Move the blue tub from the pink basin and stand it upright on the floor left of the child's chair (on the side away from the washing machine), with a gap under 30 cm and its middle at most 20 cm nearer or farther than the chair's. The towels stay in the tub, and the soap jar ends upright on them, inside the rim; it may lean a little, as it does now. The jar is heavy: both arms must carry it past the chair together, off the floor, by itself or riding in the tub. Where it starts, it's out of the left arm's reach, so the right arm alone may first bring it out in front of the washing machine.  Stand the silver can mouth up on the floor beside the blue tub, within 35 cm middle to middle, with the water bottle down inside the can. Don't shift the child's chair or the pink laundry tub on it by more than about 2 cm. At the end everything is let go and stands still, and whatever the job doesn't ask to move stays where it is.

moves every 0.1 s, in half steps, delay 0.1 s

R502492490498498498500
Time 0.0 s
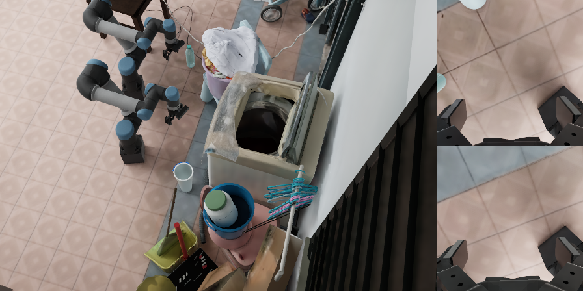C562 R433999591495600502440499420085 L424999713497600499436497423085

R504484480
R506470460494494494500
R508464448494492492500
R509450428490488490500
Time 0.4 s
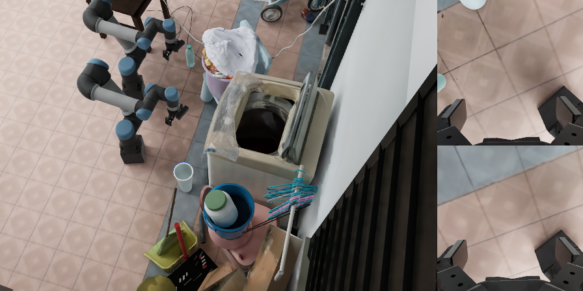C562 R434999587497600500442499419085 L424999713497600499436497423085

R513442418490486490500
R515426398486482486500
R517420388486480484500
R519412378484480482500
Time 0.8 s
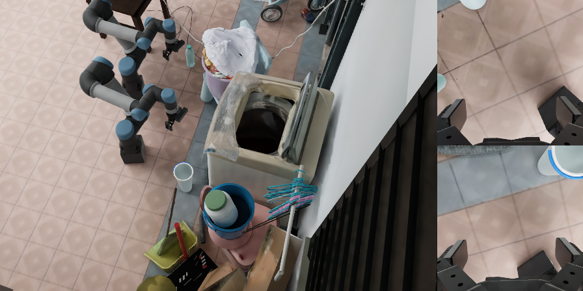C562 R437999569507599492451496413085 L424999713497600499436497423085

R521410378484480484500
R521410376484480482500
R523412376484480482500
R523414374484480482500
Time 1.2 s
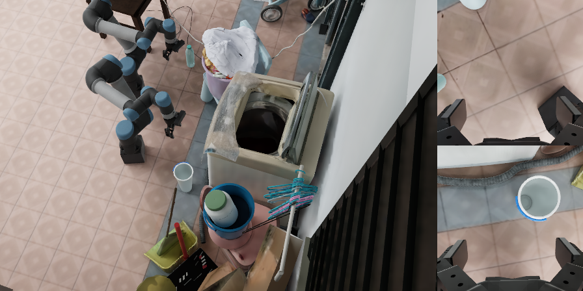C562 R440999547520597483462492408085 L424999713497600499436497423085

R525412374484480484500
R527412374484480482500
R529414376484480482500
R531416376484480482500
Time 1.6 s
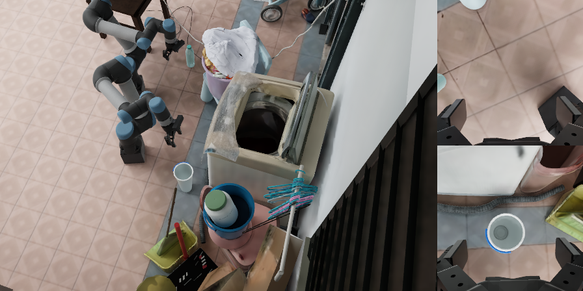C562 R445999524533592477473486405085 L424999713497600499436497423085

R533416374482480484500
R535418374482480482500
R539420374482480482500
R541422376484482482500
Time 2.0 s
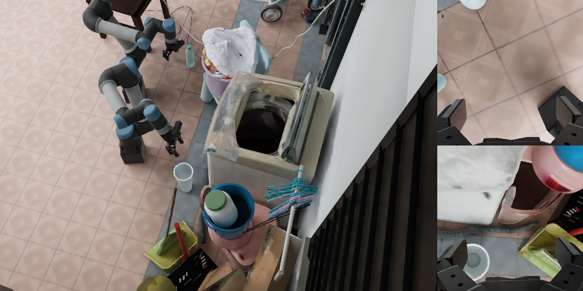C562 R451999502546584472483477404085 L424999713497600499436497423085

R545422376482482482500
R547426374482482482500
R549426374482480482500
R551430376482482482500
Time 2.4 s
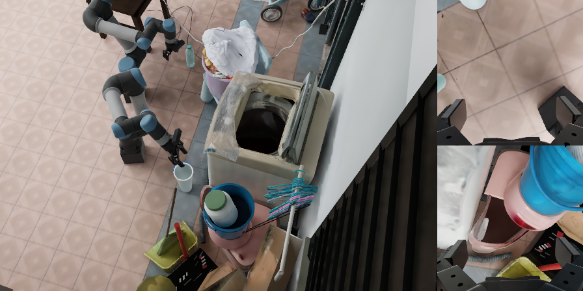C562 R460986480558575468490468406085 L424999713497600499436497423085

R551434382482484484500
R547444396484486486500
R541450406486486488500
R533462426490490488500
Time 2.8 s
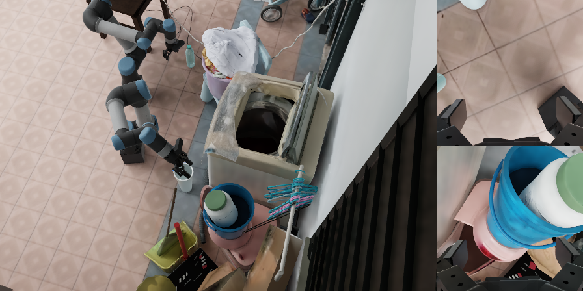C562 R469975461568565467496458409085 L424999713497600499436497423085

R529468436492492490500
R520480456494494494500
R514486466496496496500
R506498482
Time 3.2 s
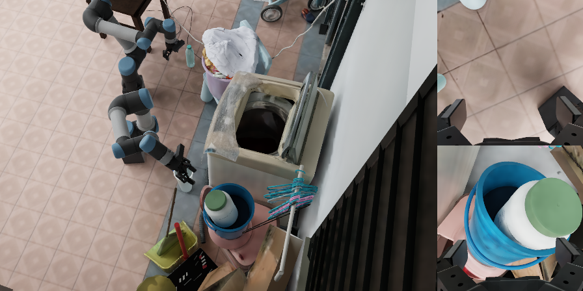C562 R473969452573560467498454411085 L424999713497600499436497423085

R504502490
R500504496
R500504498
R500504498
R500504498
hold
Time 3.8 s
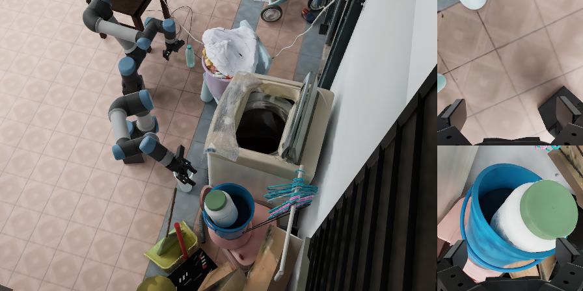C562 R473969451573560467498454411085 L424999713497600499436497423085

hold
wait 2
R506510502498496500461
R512518504496492502461
R524534510492486502462
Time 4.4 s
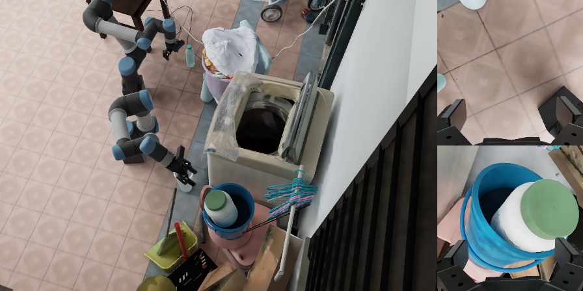C562 R474971451573560468499453412069 L424999713497600499436497423085

R532540514490482504477
R546558520486474504491
R552562522484470506500
R558572523482468504500
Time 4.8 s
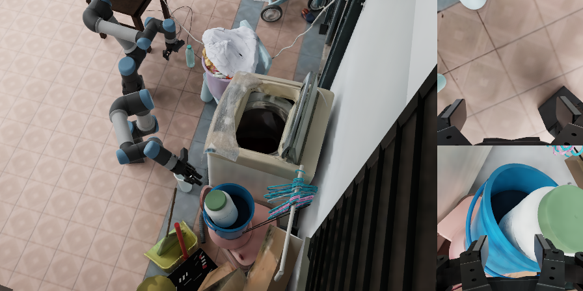C562 R481980453576560474513447416045 L424999713497600499436497423085

R558572521484470504500
R552562518486476504500
R548552512490482504500
R536536504494490502500
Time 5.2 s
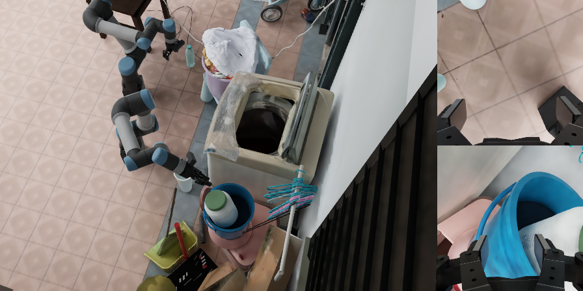C562 R490991456578560480526440424045 L424999713497600499436497423085

R530528500
R516514500
R510508502
R504502504
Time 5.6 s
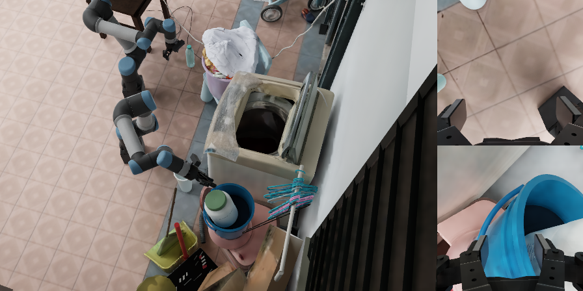C562 R493994455578560481528440425045 L424999713497600499436497423085

R504502504
R502500502
R502500502
hold
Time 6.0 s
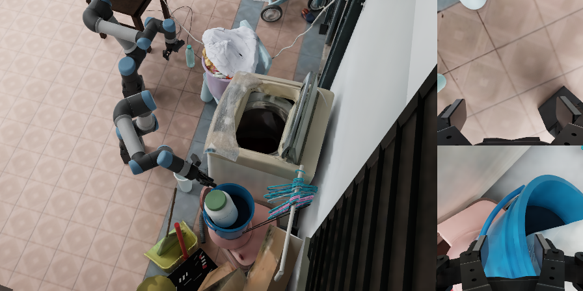C562 R494994456578560481528440425045 L424999713497600499436497423085

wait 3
R510506500
R522512500500502502500
R536520498498504502500
R540522496496506504500
R540526492496506504500
R538528492496506506500
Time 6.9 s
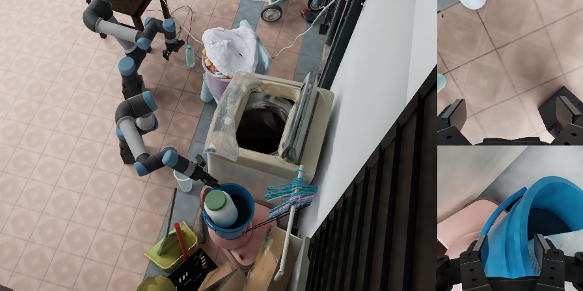C562 R500999455576561478527439425045 L424999713497600499436497423085

R538528490496506504500
R538528490496506504500
R534524490
R528520490
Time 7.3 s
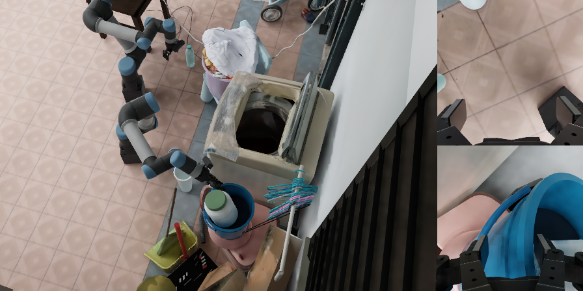C562 R507999453573563474526439426045 L424999713497600499436497423085

R516508492498500500494
R508500494498500500494
R502494498498500500486
R504496498500500500491
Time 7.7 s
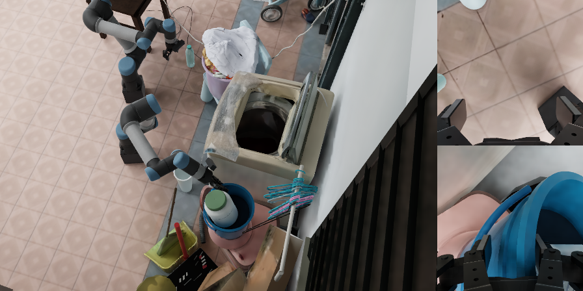C562 R509999452573563474526438426039 L424999713497600499436497423085

R502496498500500500482
R502496498500500500490
R502498498500500500479
R502496498500500500484
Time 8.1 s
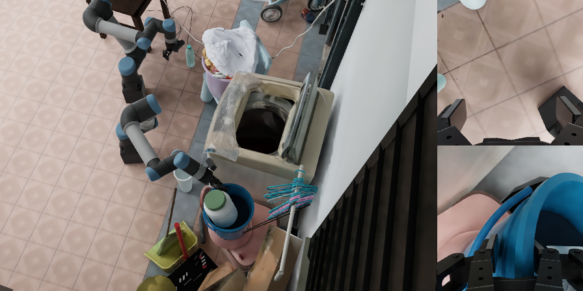C562 R509999452573563474526438426026 L424999713497600499436497423085

R502494498500500500474
R500494498500500500474
R500492498498500498474
R500490498
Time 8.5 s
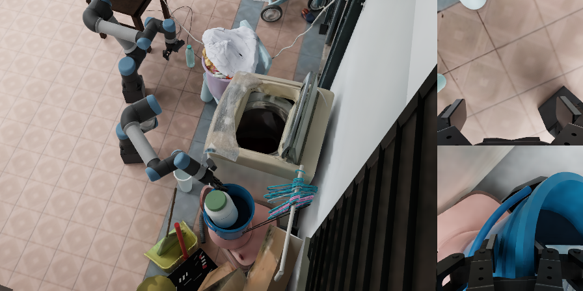C562 R509999452573563474527439426026 L424999713497600499436497423085

R500482498
R498476496
R496468494
R494462490
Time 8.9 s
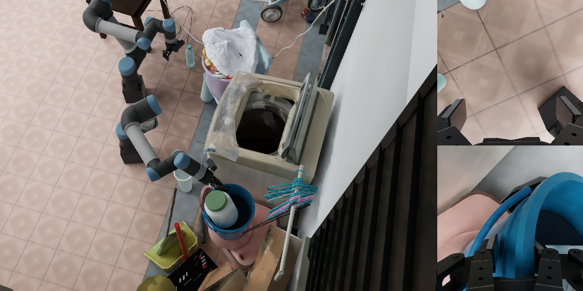C562 R509999451573563474527439425026 L424999713497600499436497423085

R494460490
R494462488
R496470494
R496474496
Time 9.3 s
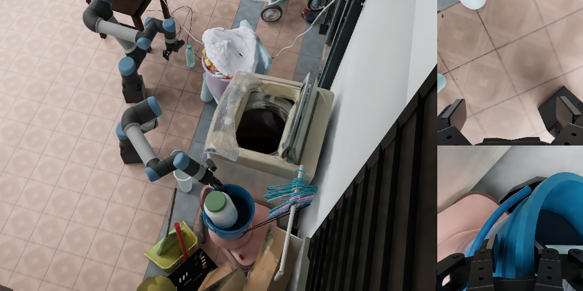C562 R509999449573564475527439425026 L424999713497600499436497423085

R496478500
R496478500
R496478502
R498478502
R498482502
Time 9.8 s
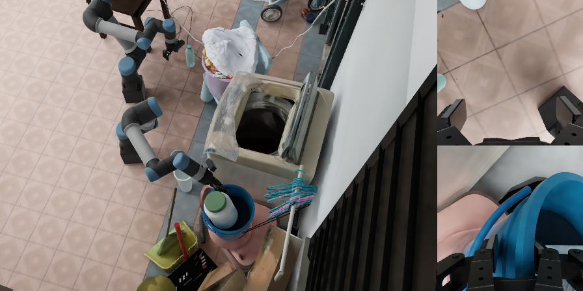C562 R509999449573563474526439425026 L424999713497600499436497423085

R498486502
R498490502
R498492502
R500496500
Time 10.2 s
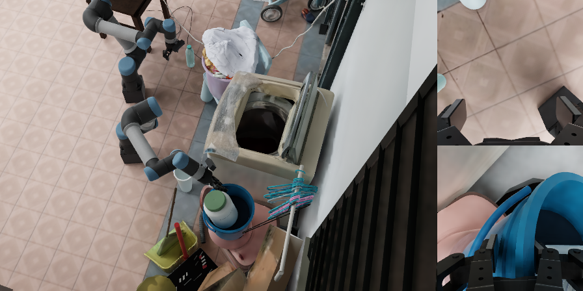C562 R508999449574562474526438426026 L424999713497600499436497423085

hold
hold
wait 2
R490498504500496502490
R480496508500494502490
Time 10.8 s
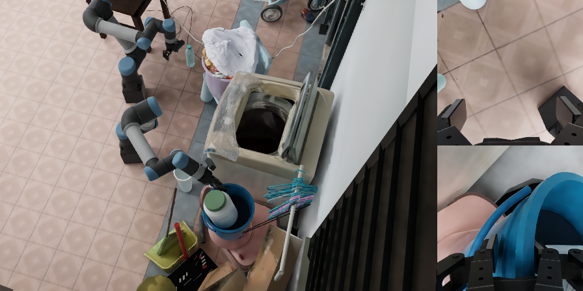C562 R508999449574562474526438426026 L424999713497600499436497423085

R462494514500488502490
R454496518502486502490
R436496525502480502490
R428494529502478504490
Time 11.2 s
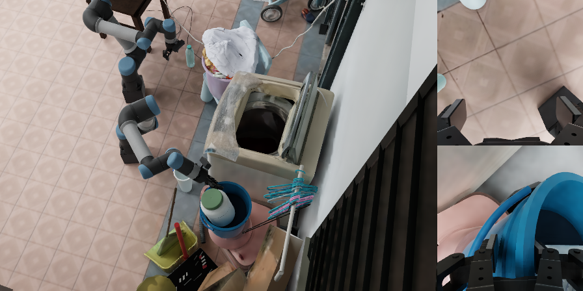C562 R501997452575563480533438429026 L424999713497600499436497423085

R410492539502474504490
R402492545502472504490
R395496557502472504490
R393500563502472502490
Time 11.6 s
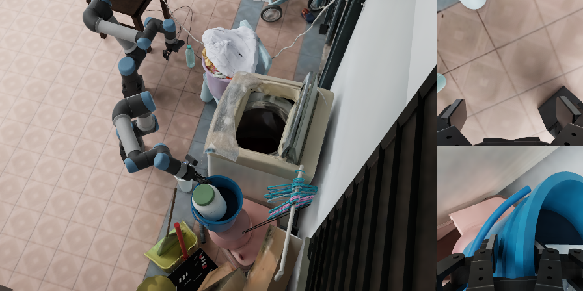C562 R486995459576565491545439434026 L424999713497600499436497423085

R397512567502474502490
R399520563504476500490
R406532553502478500490
R410538541504478500490
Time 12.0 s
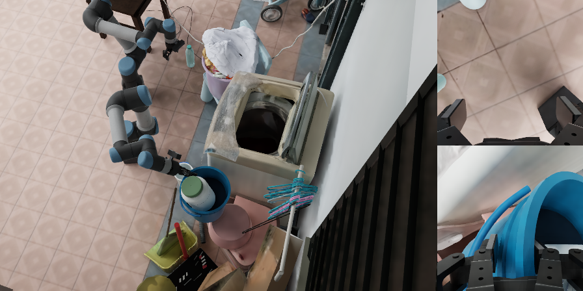C562 R465997471575566505556440443026 L424999713497600499436497423085

R418542529502478500490
R422540523504478500490
R426538517502478498490
R430536515504478498490
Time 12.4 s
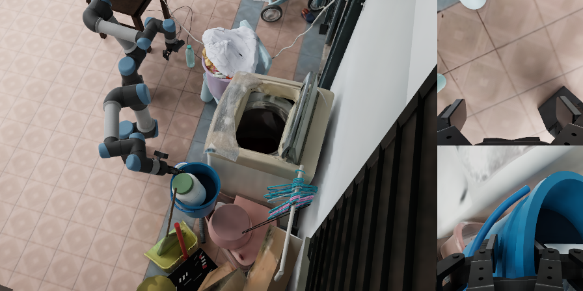C562 R450999475574566515564440452026 L424999713497600499436497423085

R432532511504478498490 L500492490500498500460
R432530511504478500490 L502486480500496500460
R432528509504478500490 L504472462498492498460
R432528509504476500490 L506464452498488496468
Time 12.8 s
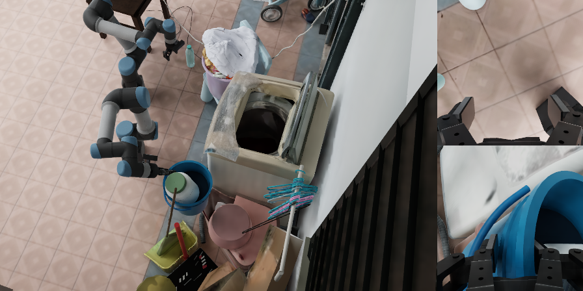C562 R438999477571566525570440462026 L424999710497600499438497422055

R430526509504474500490 L505448434496484496483
R426524509504474500490 L505440422496482496493
R422522513504470500490 L507426404494478494500
R418520517504468498490 L509420394496476494500
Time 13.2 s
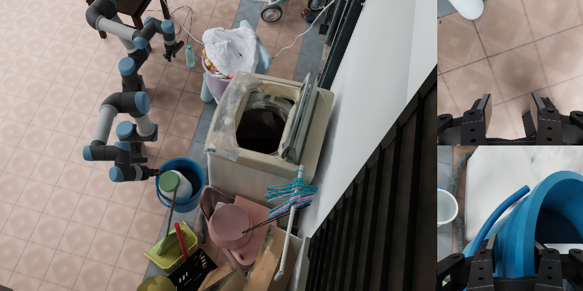C562 R424999479565567536576440474026 L425999697499600497447497415038

R416518525506462498490 L509412384494474494500
R414516529506460500490 L509410382496472494500
R420512539506456500490 L509410380494472494500
R424510547506454500490 L511408378496472494500
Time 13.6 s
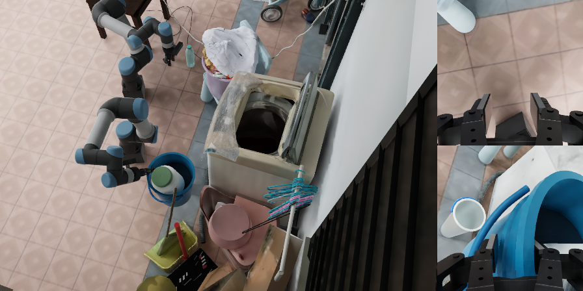C562 R409999484554567551580441494026 L426999676504600494462496408038

R441508561506454498490 L511410380494472494500
R449506566506454500490 L509408378494472494500
R469502580506454500490 L509410380494472494500
R481498588506454500490 L509410378494472494500
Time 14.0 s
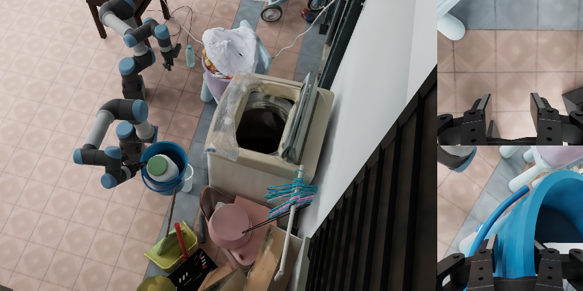C562 R399999495536568564579441518026 L428999655508599492478494403038

R503496602508454500490 L509410380496472494500
R511496610508456500490 L509410380496472494500
R529494622508456500490 L509410380496472494500
R535494626508458500490 L509412380494472494500
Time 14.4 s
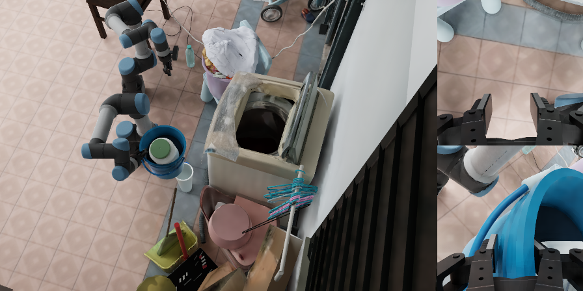C562 R400999513517568571571441539025 L429999634514599491496492400038

R549492630508460500490 L509416386494474494500
R553492632508462502490 L509422392494476494500
R555492624508466502490 L507436406496478496500
R551494614508470502490 L507444416496480496500
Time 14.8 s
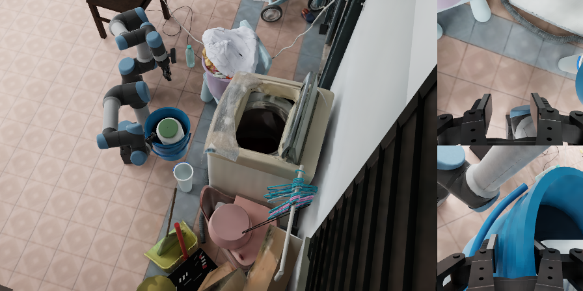C562 R409999534499568573560442555025 L431991614518598490511488401038

R545496596508476502490 L507460432498484496500
R543496586508478502490 L507470442498488496500
R535498568508484504490 L508494458498492498500
R529500558508488504490 L508510468498494500500
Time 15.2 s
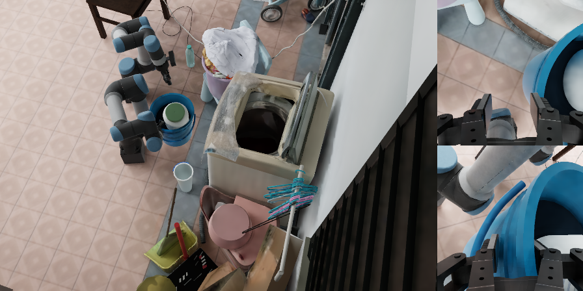C562 R417999549489568573551441563024 L432985604521597490519486403038

R518500542508492504490 L508522484
R514500536508492504490 L506522490
R508500522506496504490 L504516496
R504502514506498504490 L502506498
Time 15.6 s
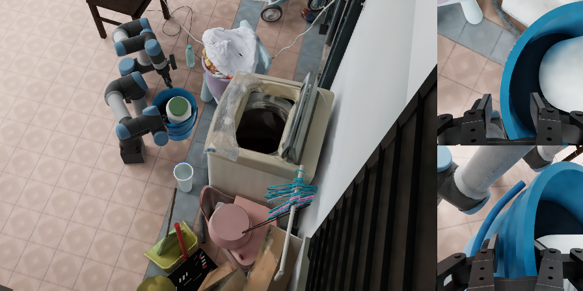C562 R420999554485568572548441565024 L433989601521597491520486403038

R500502506506500504490
R498502506508500504490
R498502506508500504490
R500502506508500504490
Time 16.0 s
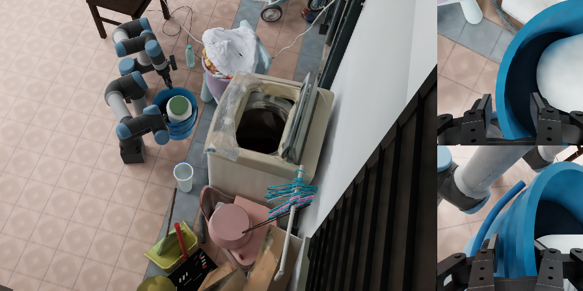C562 R420999555485567573549441564024 L433989601521597491520486403038

R500502504
hold
hold
hold
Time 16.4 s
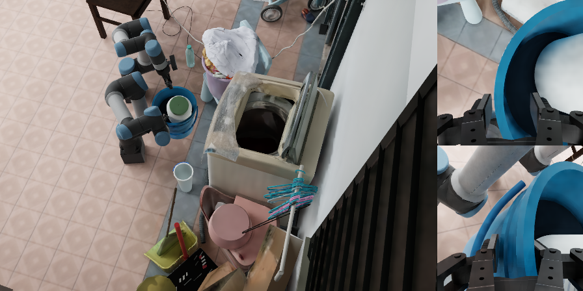C562 R420999555484566574549440563024 L433989601521597491520486403038

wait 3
L492506504502496500500
L484512506504492500500
L478524510504488500500
L478534508506488500500
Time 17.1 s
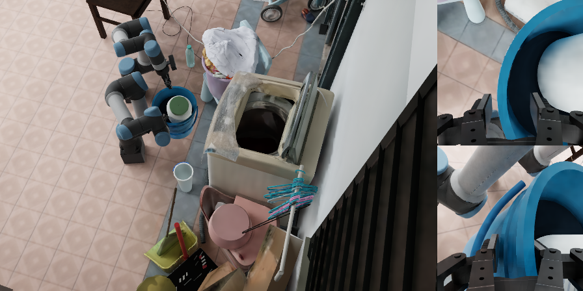C562 R420999555484565574549440563024 L431990602521597493524487404038

L488546506504490500500
L498550500504494500500
L508554498
L510554498
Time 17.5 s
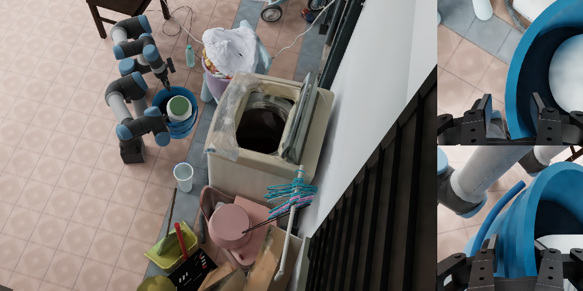C562 R420999555484565574549440563024 L430999603521598495529489405038

L508546500500500500490
L506536500500500500490
L504520500500500500484
L502510500502500500493
